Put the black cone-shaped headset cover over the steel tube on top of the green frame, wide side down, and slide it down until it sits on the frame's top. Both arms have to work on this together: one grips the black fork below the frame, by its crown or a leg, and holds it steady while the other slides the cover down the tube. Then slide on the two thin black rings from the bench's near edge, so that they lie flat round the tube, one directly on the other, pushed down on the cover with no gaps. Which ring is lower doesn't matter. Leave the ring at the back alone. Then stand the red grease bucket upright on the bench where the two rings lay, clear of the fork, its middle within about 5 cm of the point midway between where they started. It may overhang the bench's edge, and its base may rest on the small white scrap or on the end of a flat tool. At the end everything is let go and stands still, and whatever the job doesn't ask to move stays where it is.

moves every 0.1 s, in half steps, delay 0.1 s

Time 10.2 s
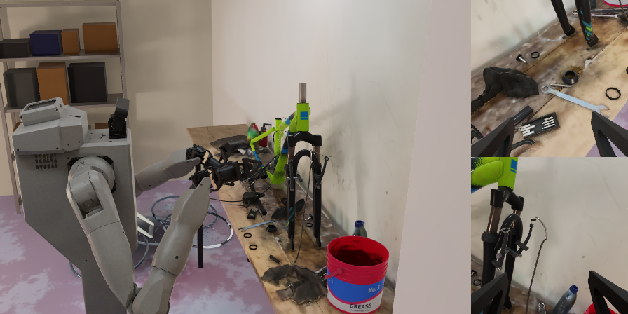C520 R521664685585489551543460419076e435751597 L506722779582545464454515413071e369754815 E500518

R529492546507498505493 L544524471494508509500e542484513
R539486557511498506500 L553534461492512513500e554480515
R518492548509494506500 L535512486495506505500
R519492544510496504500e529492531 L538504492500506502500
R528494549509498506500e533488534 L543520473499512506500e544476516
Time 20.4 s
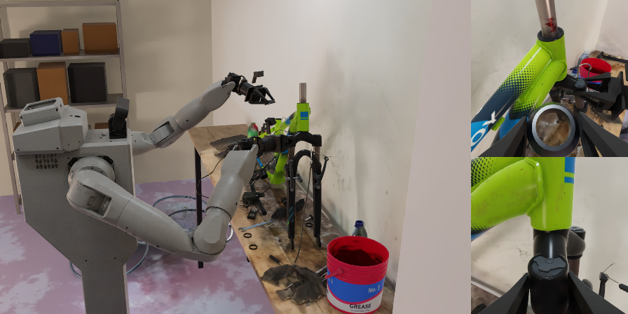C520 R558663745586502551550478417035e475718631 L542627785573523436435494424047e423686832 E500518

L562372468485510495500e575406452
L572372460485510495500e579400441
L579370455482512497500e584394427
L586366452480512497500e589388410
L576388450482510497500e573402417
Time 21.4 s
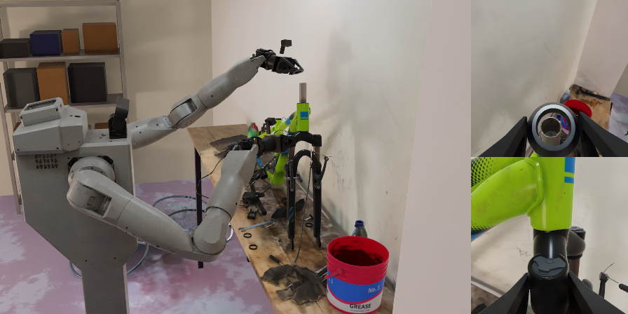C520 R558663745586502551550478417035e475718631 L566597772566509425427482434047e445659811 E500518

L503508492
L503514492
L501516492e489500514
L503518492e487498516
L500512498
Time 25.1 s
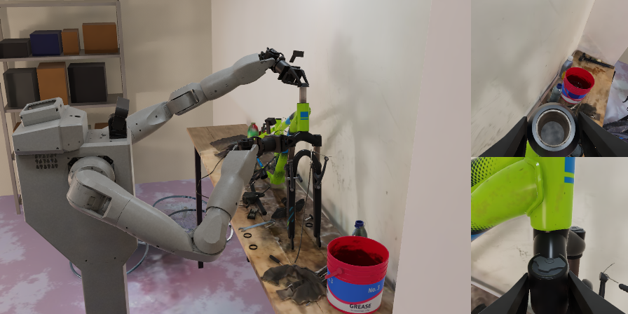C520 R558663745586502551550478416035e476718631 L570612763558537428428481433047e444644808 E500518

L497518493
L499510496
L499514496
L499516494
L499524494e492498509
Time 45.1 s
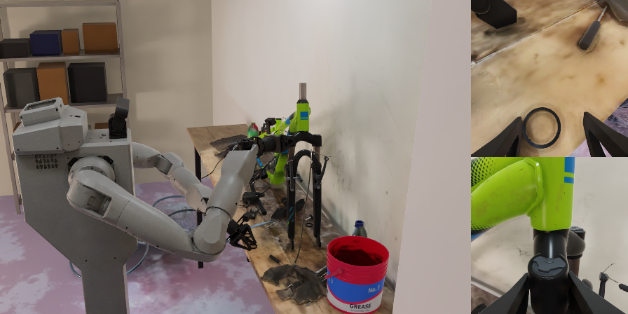C520 R558663745586502551550478416035e475718631 L517765710574559467460498408056e419723820 E500518

L496490499
L501492504e496506499
L503496505e494506499
hold
L494510501
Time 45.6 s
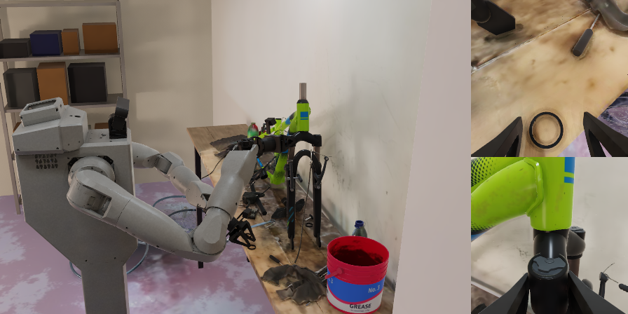C520 R558663745586502551550478416035e475718631 L518762710573559466460497408056e419723820 E500518

L494506501
hold
hold
hold
L505504509503498496500
L507506517503496492500
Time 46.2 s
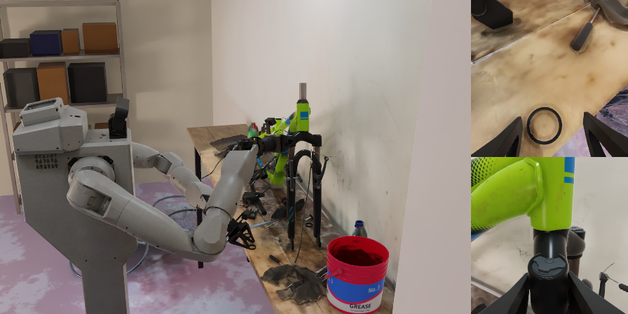C520 R558663745586502551550478416035e475718631 L517763710573560467460498408056e419724820 E500518

L505512515501498492500
L501520508
L499522504
L500518500
L500514500
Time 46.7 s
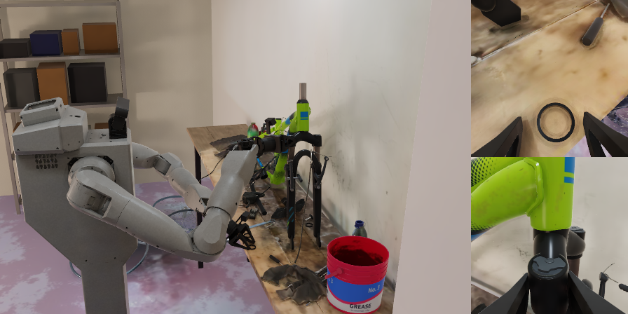C520 R558663745586502551550478416035e475718631 L518765713576557469461500408056e417725821 E500518

L498520500e493516495
L496524501e491518494
L494530501
L493528503
L495526503
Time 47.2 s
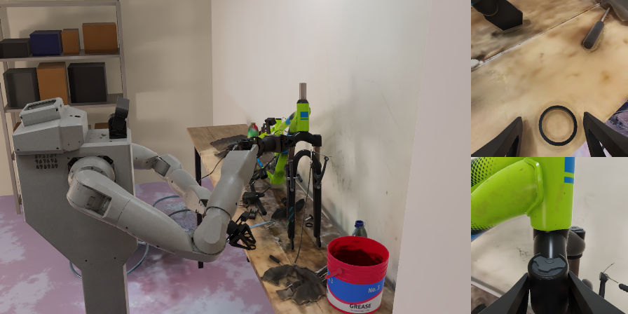C520 R558663745586502551550478416035e475718631 L518765713578555468462501408056e416726820 E500518

L493526503501498506500
L493526503501498506460
L493528503501500506460
L489528494501504506460
L486526489499504508468
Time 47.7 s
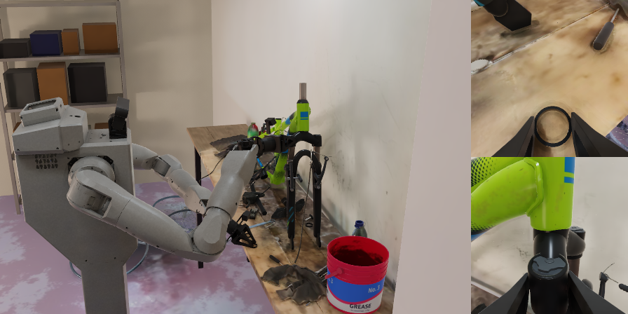C520 R558663745586502551550478416035e475718631 L520765715579554471464502407034e416726820 E500518

L485526491499504508468
L486526489499504508468
L486526489499504508490
L486526489499504508490
L485528491499504508490
L486526489499504508490
L485526491499504508490
L485526491499504508490
L485526491499504508490
L486526489499504508490
L486524489499504508525
L485522491499504508525
L485522491499502508522
L492522501503500507505
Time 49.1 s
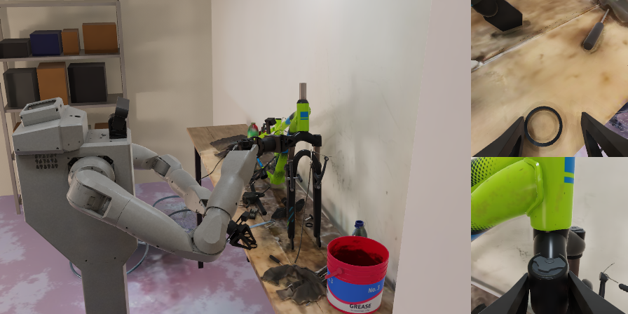C520 R558663745586502551550478416035e475718631 L519765712577555468461500408056e416726820 E500518

L488498498501502508500
L483476495500502510500
L483476493501502508500
L492478490499502504500e500504498
L499488494e499506496
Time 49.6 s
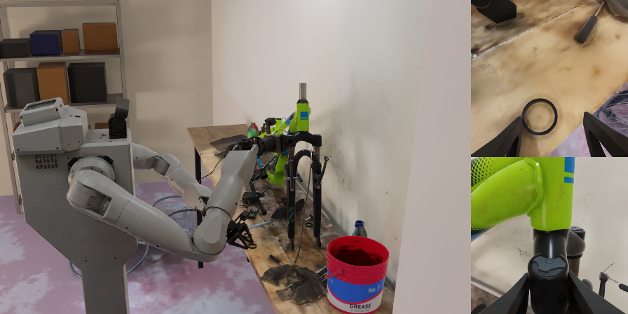C520 R558663745586502551550478416035e475718631 L516764712573560468461499408057e416726820 E500518

L503492496
L495506495
L497502495
L499498496
L499498496
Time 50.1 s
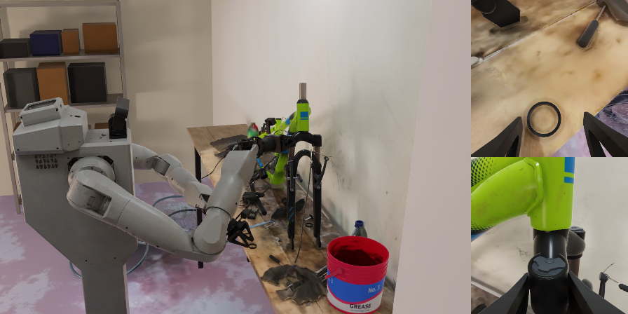C520 R558663745586502551550478416035e475718631 L516763712573560468461499408057e416726820 E500518

L499498496
hold
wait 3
L509502506499500496500
L516506511499498492500
L516514513501498494500
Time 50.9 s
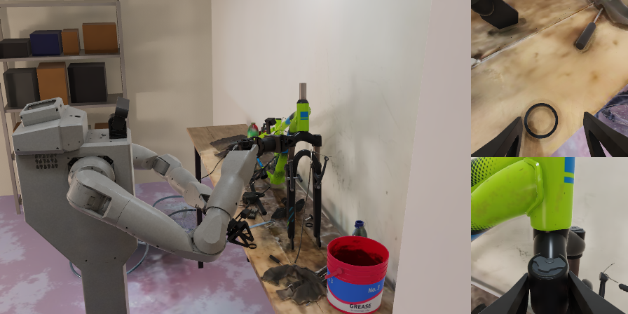C520 R558663745586502551550478416035e475718631 L517762712575558467461499408057e416726820 E500518

L510524512
L503526507
L501522504
L500518502
L500518502e490516496
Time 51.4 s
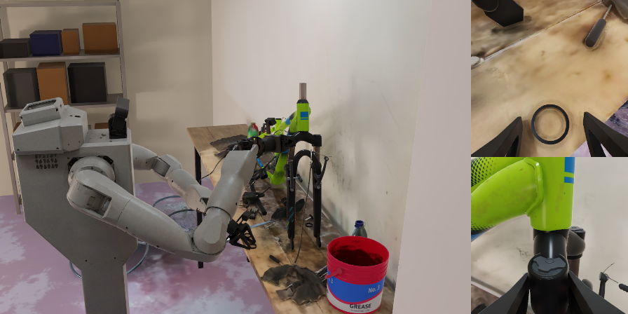C520 R558663745586502551550478416035e475718631 L518765713576557468462499408057e416727820 E500518

L497524504e489518496
L493530503
L493528503
L493526503
L495526505
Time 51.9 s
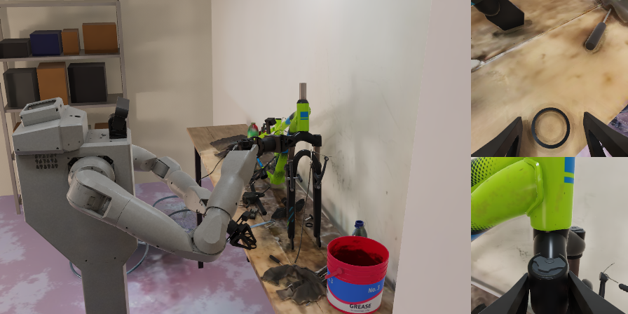C520 R558663745586502551550478416035e475718631 L519765713577555468462500408057e415729819 E500518

L493526505501500504460
L493526503501500504460
L490526498501502506460
L487526494499502506467
L487526496499502506467
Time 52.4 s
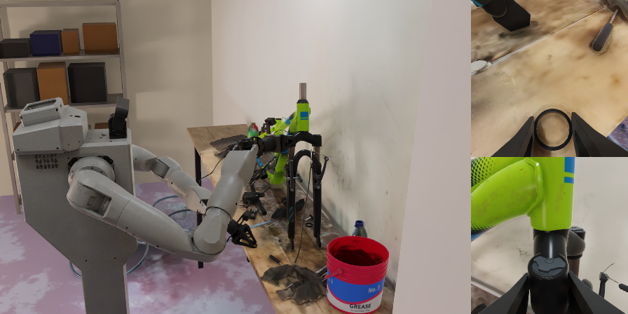C520 R558663745586502551550478416035e475718631 L520765715578554470463501407034e415729820 E500518

L487526494501502506467
L487526496501504506490
L487526496501504506490
L487526494501502506490
L487526496501502506490
L487526496501502506490
L487526496499502506490
L487526496499502506490
L487526494501502506490
L487526496501504506490
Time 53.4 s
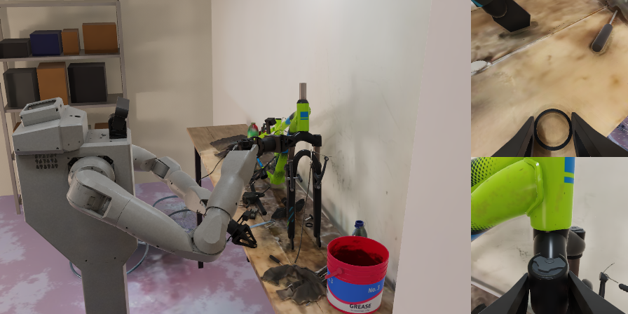C520 R558663745586502551550478416035e475718631 L520765715578554470463501407034e415729819 E500518

L487526496501504506490
L487524496501502506524
L487520496501502506524
L487520496501502506521
L491522505503500505505
L489500504503500507500
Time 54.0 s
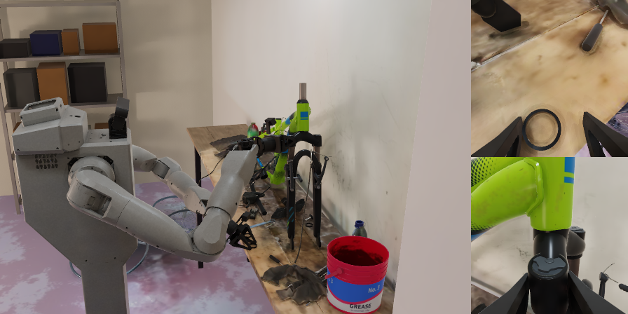C520 R558663745586502551550478416035e475718631 L519765712577555467461500408056e415729819 E500518

L483478505503502509500
L487478506503502509500
L495484505
L503488507e498504500
L503496507e496506497
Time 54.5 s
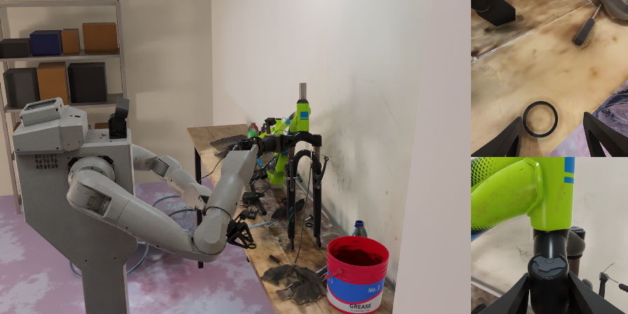C520 R558663745586502551550478416035e475718631 L517762712574559467460498408056e415728820 E500518

L503500505
L498508502
L497506504
L501502504
L501500504
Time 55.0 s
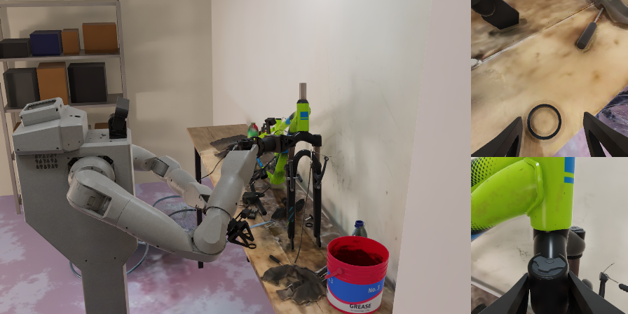C520 R558663745586502551550478416035e475718631 L516762712574559467460498408056e415728820 E500518

hold
L507504507
L514508513500496498500
L512514510
L507520505
L502520500
